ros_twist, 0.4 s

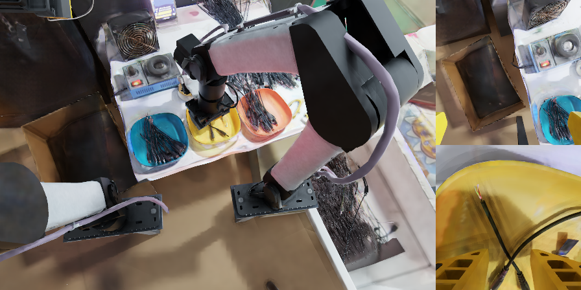R 224 -50 24, 3 1 -100, 47 -88 0, 33. L 272 236 315, 48 2 -88, -1 -100 -3, 94. Camera -79 9 567, 38 -13 -92, -14 -99 8

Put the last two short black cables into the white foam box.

right_twist: {linear: {x: -0.001, y: -0.002, z: 0.000}, angular: {x: 0.00, y: -0.01, z: 0.00}}
right_gripper: {position: 0.033}
left_twist: {linear: {x: 0.000, y: 0.000, z: 0.000}, angular: {x: 0.00, y: 0.00, z: 0.00}}
left_gripper: {position: 0.094}
